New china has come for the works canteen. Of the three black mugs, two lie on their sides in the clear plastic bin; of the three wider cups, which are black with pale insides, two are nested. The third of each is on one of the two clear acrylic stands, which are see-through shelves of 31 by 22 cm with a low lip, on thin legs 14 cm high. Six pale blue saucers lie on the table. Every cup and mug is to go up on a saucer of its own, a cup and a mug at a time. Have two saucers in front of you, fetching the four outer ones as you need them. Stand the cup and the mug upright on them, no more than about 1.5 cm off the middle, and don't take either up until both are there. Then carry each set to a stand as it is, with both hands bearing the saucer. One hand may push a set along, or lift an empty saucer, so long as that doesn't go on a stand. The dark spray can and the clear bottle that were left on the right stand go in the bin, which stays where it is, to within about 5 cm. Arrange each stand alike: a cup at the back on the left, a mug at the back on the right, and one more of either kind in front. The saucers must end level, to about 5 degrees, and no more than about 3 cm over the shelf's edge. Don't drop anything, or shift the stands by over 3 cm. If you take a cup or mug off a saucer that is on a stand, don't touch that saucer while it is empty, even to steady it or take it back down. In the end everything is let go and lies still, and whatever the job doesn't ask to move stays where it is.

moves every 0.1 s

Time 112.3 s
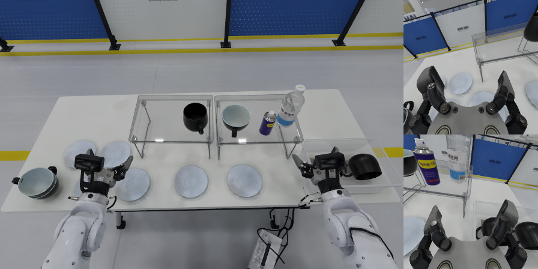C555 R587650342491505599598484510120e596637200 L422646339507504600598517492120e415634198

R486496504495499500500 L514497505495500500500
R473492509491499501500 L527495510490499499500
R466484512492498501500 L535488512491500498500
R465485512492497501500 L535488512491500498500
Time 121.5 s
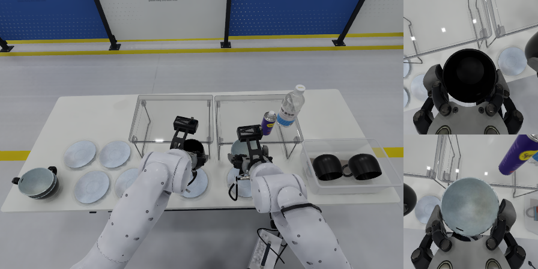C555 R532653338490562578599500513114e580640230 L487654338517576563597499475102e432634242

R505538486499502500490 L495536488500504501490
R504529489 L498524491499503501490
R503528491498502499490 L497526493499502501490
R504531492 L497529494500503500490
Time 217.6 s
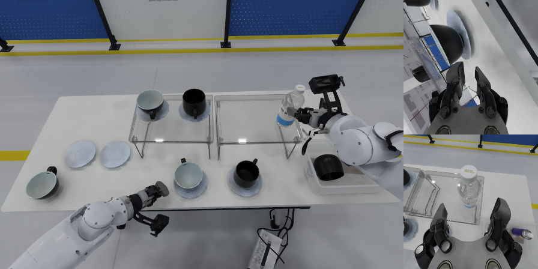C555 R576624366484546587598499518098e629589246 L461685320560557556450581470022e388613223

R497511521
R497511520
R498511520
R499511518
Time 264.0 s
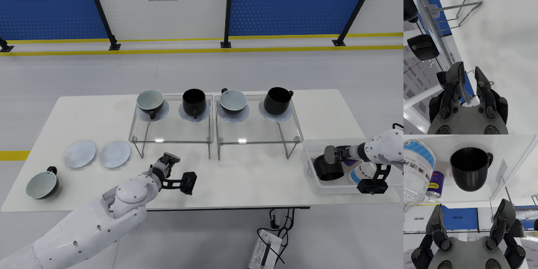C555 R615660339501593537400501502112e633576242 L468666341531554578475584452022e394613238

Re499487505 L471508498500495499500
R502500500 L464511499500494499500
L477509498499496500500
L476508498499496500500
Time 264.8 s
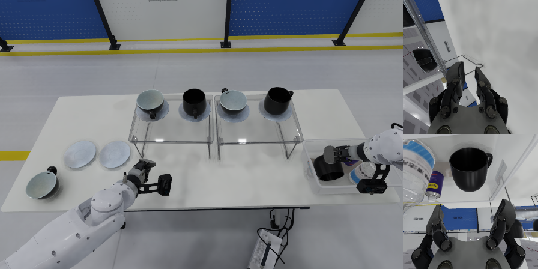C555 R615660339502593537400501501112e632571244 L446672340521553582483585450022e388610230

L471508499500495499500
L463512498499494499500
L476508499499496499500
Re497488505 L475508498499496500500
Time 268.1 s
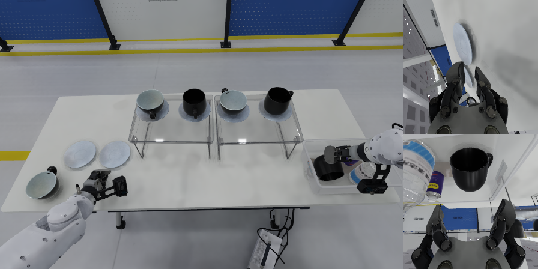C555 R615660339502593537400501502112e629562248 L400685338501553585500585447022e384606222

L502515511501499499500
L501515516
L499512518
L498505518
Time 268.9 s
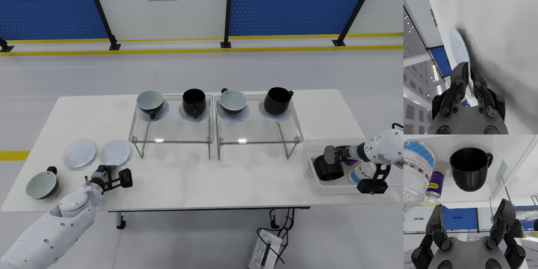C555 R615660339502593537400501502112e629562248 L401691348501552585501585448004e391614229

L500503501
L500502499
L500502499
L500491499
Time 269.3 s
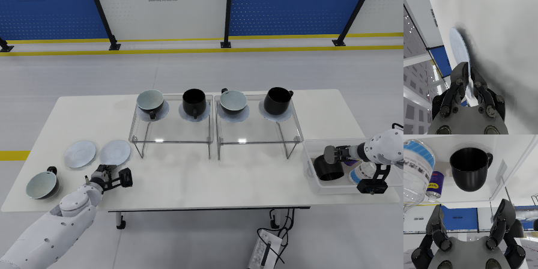C555 R615660339502593537400501502112e629562248 L401691348501552585501585448004e390613229

L500479499
L500468501
L500464502
L501477502
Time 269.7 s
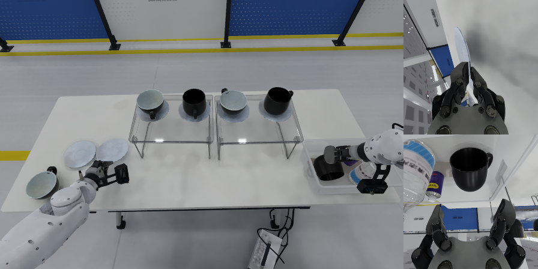C555 R615660339502593537400501502112e629562248 L401681347501553585501585447003e386608227

L501491502
hold
L500498501
L500498501
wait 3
L507499488500501500497
L515499475500503500497
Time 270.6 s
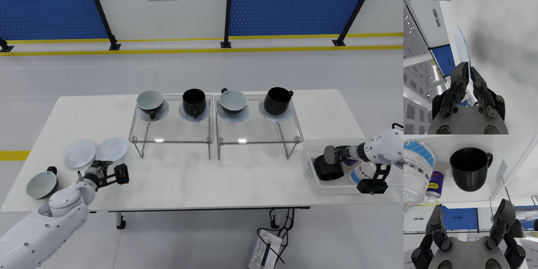C555 R615660339502593537400501502112e629562248 L402679344501552585501585448003e385606225

L521502468499504500497
L522503468499504500497
L523503468499505500497
L522502468500505500497
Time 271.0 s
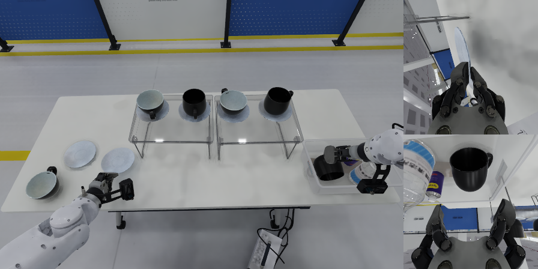C555 R615660339502593537400501502112e629561248 L411679332506552585498585448003e381602219

L515502478500503500497
L519503481499503500497
L525501480500504500497
L531501476500505500497
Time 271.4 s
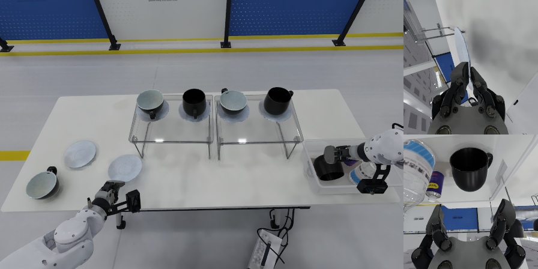C555 R615660339502593537400501502112e629561248 L418679325509552585496585448003e380600217

L519502483499503500497
L522501488499504500497
L529501490500504500497
L538502488500505499497
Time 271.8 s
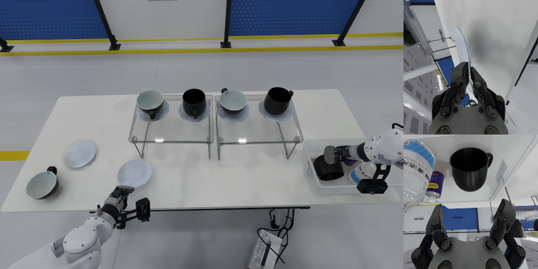C555 R615660339502593537400501502112e629561248 L430680320514552584493585448003e381602216

L526502491499503500497
L525501495500503500497
L532500498500504500497
L540500498500504499497
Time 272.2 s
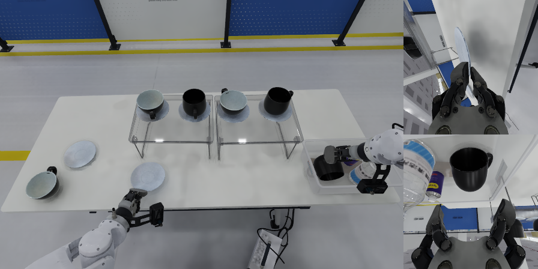C555 R615660339502593537400501502112e629561248 L442680318518553583490585448003e383606217

L526499500e509515500
L525500499500503500497
L531500499500504500497
L539499499500504499497
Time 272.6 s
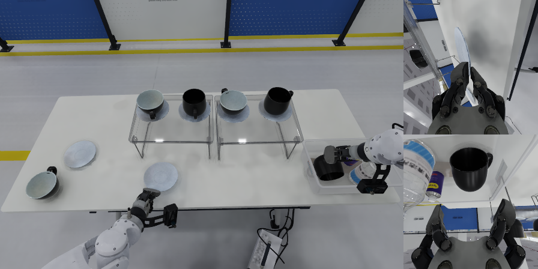C555 R615660339502593537400501502112e629561248 L454681318521553582488585448003e388613218

L526499500
L526499500501503500497
L531500500501504501497
L539501498500505500497
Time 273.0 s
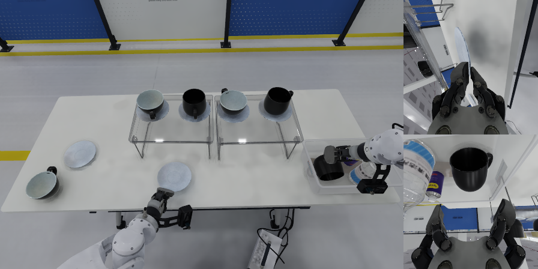C555 R615660339502593537400501502112e629561248 L466681318525553581486585449003e393618221

L525500499
L525500500500502500497
L531500500500503500497
L540499499500505499497
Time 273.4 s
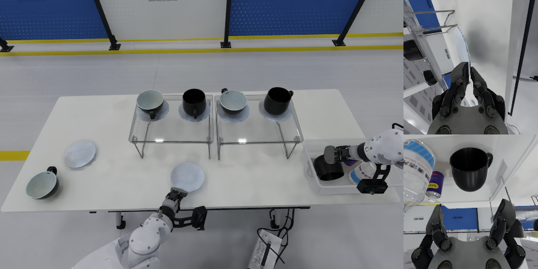C555 R615660339502593537400501502112e629561248 L478681318529553580484585450003e399624223

L524500499500503500497
L524500499501503500497e515512502
L531501500501503501497e520514504
L539501498500504499497
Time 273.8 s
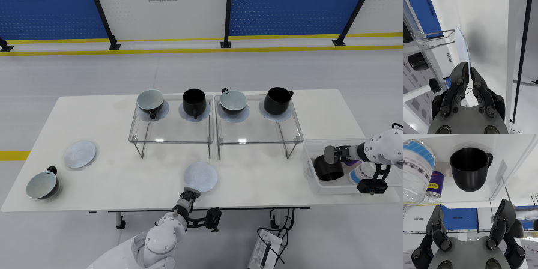C555 R615660339502593537400501502112e629561248 L489681318532552579482585451003e406629226

L525500499
L524500500500503500497
L532500500500504501497
L540499498500504500497
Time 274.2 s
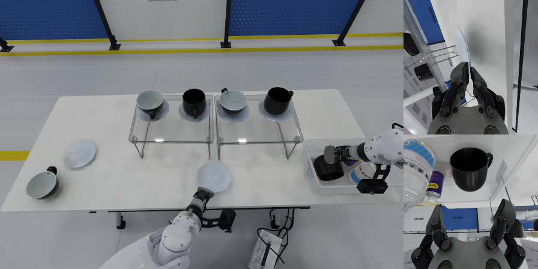C555 R615660339502593537400501502112e629561248 L499681318535553577480585451003e412632229

L525500499
L524501499500503500497
L531501500501504501497
L540499499501505500497
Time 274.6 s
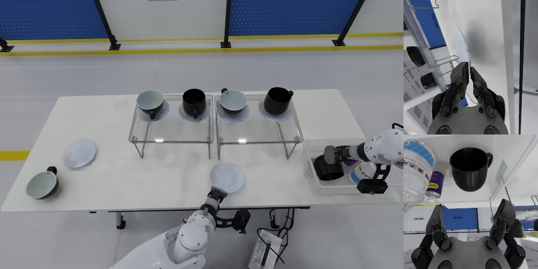C555 R615660339502593537400501502112e629561248 L513681318539553576478585452003e421635232

L525500499500503500497
L521500499500502500497
L525501499500503501497
L529506498500504500497
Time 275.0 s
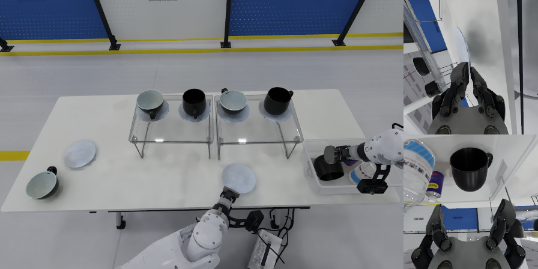C555 R615660339502593537400501502112e629561248 L523682317542553574476585453003e428636235

L523511500
L513510500
L507510499
L504513500
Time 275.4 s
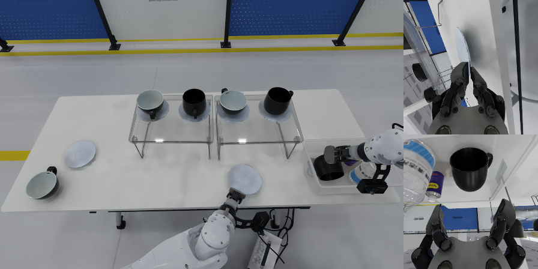C555 R615660339502593537400501502112e629561248 L528686318542553574476585453003e433637236

L503512499
L502509499
L502508499
L502510498
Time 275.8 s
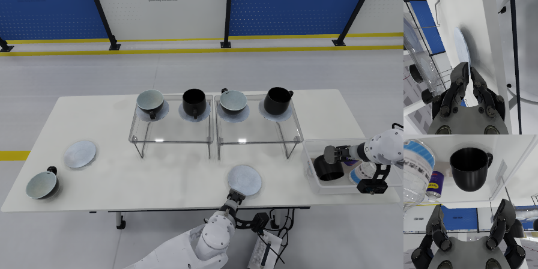C555 R615660339502593537400501502112e629561248 L528689318543552574477586454004e434637236

L501511498
L500509497
L498504495500501502519
L497500493500501501519
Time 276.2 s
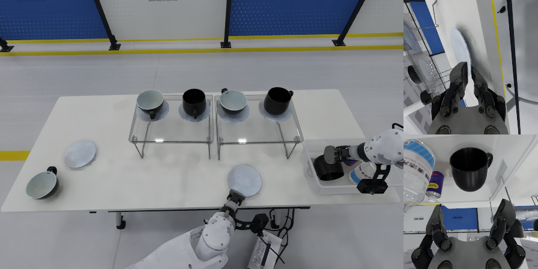C555 R615660339502593537400501502112e629561248 L528691318542552574476585454007e434637236

L499499495500501501514
L501501497
L501501498
L501501498
L501501498
L501501498
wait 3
L496495493
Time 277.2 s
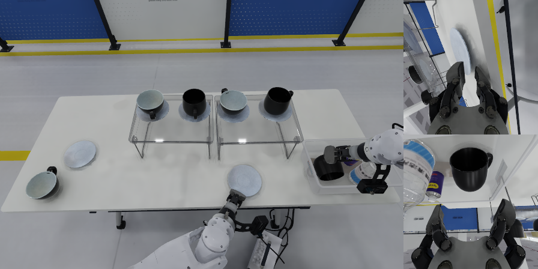C555 R615660339502593537400501502112e629561248 L528690316543552574475585454021e432637235

L491491486
L484482481
L480474480499499499500
L473481491500497499500
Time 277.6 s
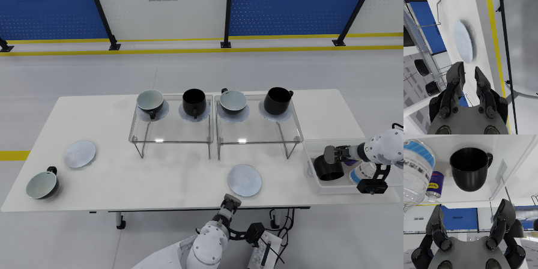C555 R615660339502593537400501501112e629561248 L522684310542553574475585454021e425636231

L468492503500496499500
L462500508500494500500
L476499505500496499500
L476501504499497500500
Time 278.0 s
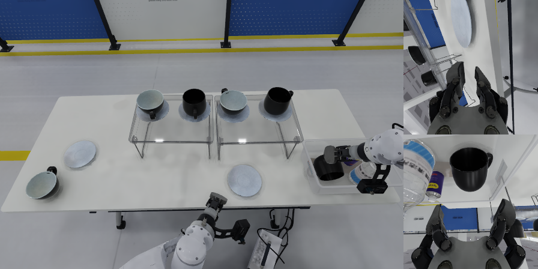C555 R615660339502593537400501501112e629561248 L509682311537553576478585452021e416634228

L469500507500496500500
L462501509500494500500
L477501505500496499500
L477500505500496500500
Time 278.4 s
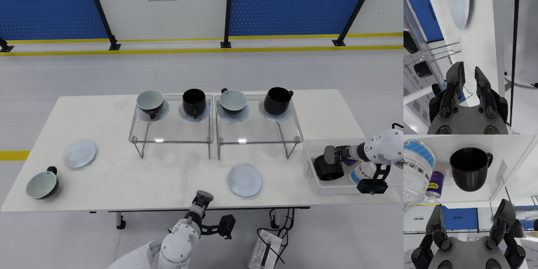C555 R615660339502593537400501501112e629561248 L497682313533552579481585451021e410631226

L469500507500496500500
L462501509500495500500
L475501506500496500500
L477500505500496500500
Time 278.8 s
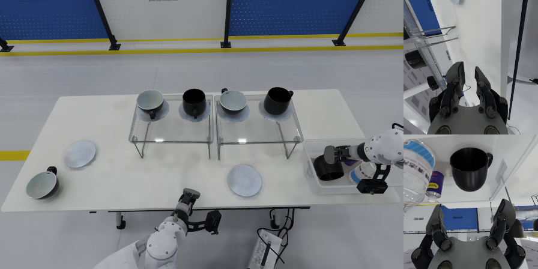C555 R615660339502593537400501501112e629561248 L486682316528552581484585450021e404628224

L470500506499495499500
L462501509500495500500
L475500506500497500500
L475501505500496500500e492495492
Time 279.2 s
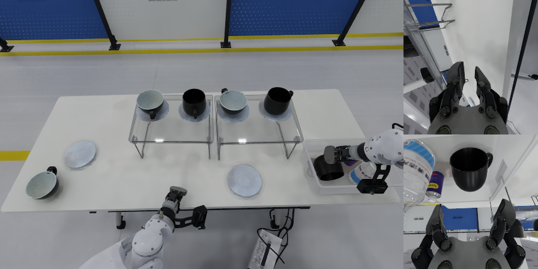C555 R615660339502593537400501501112e629561248 L474682318523552582487585449021e399625221

L470500506500495499500e490493491
L462501508500494500500
L475501506500497500500
L475501506500497500500
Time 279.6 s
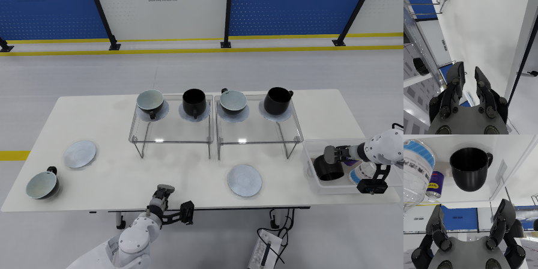C555 R615660339502593537400501501112e629561248 L462683320519552583490585449021e396622219

L468501507500495500500
L461501508500494501500
L475501505500496500500
L475501505500496500500
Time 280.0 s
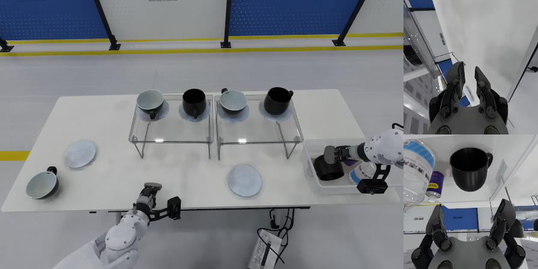C555 R615660339502593537400501501112e629561248 L451683322513552584494585448021e392618218

L469501507499496500500
L461501509500495501500
L474500506500496500500
L475502505500496500500
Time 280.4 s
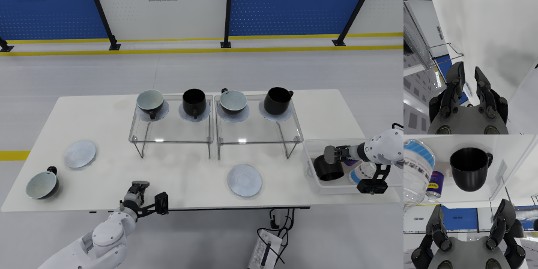C555 R615660339502593537400501501112e629561248 L439683325508552585497585448021e389615217

L469501507500496500500
L460501508500494501500
L473500506500496500500
L475501505500497500500
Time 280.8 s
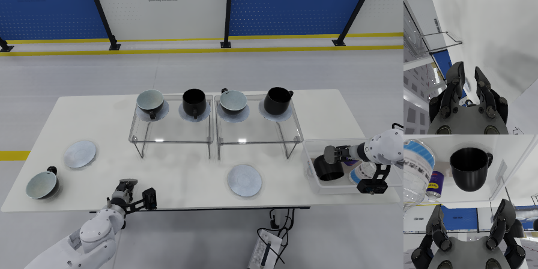C555 R615660339502593537400501501112e629561248 L427684327504552585500585448021e387612216

L468500507500495500500
L461501508500494501500e497496496
L475500506500496500500e499499496
L474501505500496500500
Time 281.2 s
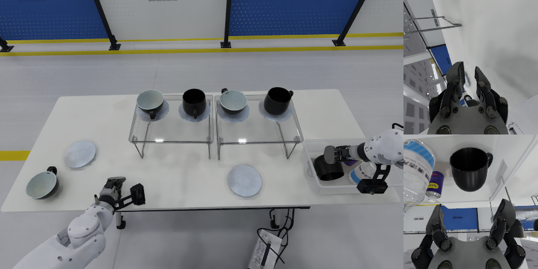C555 R615660339502593537400501501112e629561248 L416684329498553585503585448021e386610215

L468500507500496500500
L460500508500494501500
L474499506500496500500
L475499506501496500500
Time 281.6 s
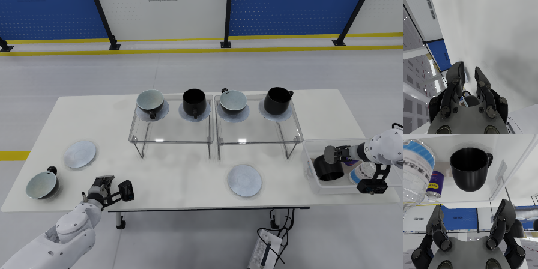C555 R615660339502593537400501501112e629561248 L405685331494553584505585447021e385609215

L468499508501495500500
L460499509500494500500
L473498507500496500500
L474498507500497501500
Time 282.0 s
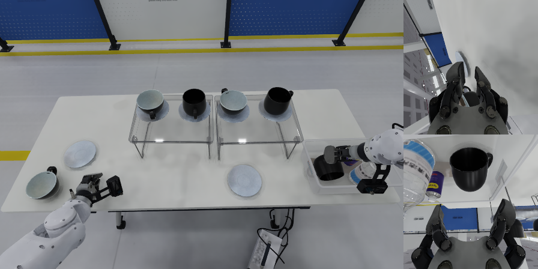C555 R615660339502593537400501501112e629561248 L392685333488553584509585448021e384608216

L469499508500496500500
L463499509501494500500
L473498506501496500500
L479499505501497500500
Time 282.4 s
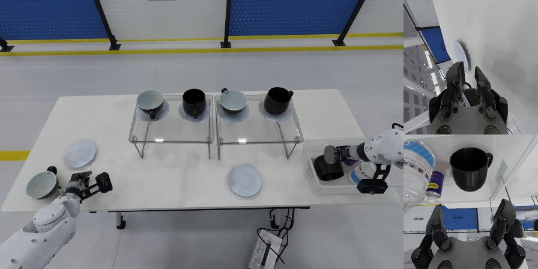C555 R615660339502593537400501501112e629561248 L381685335483553583512585448021e385608217

L480499505500497500500
L481498505500497500500
L486498505501498500500
L488499504501498500500
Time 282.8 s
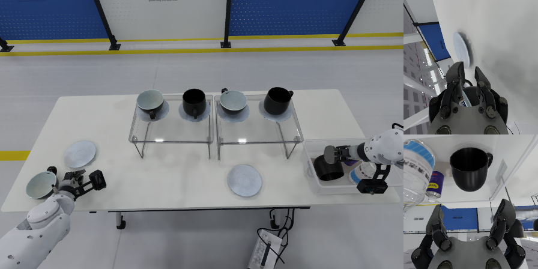C555 R615660339502593537400501501112e629561248 L374685337481553583513585449021e385608218

L490499503
L491498503500498499500
L492498503
L492498503
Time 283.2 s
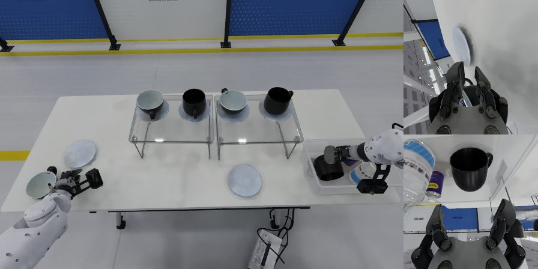C555 R615660339502593537400501501112e629561248 L371685337479553582514585449021e385609219

L492499503501499500500
L494499502
L498498502
L499498501
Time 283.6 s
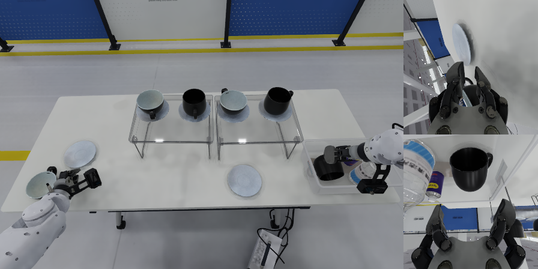C555 R615660339502593537400501501112e629562248 L370685338479553582515585449021e385609220

L499498501
L499498501
L499498501
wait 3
R500509499500499500500 L498507506
R500518499499498500500 L497514511499499500500
R501525498498498500500 L496515515
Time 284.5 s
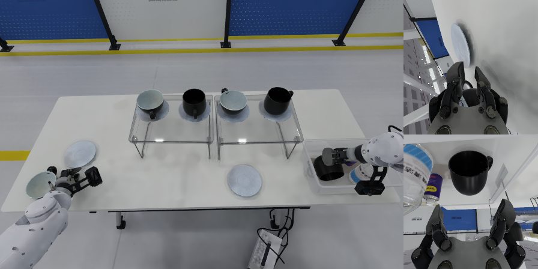C555 R615664339501593537400501499112e629563249 L368688341478553582515585449021e388612223

R501526499499498500500 L495511518
R501524499 L495506516
R501522499 L497503513
R501520499 L498504509500500500478
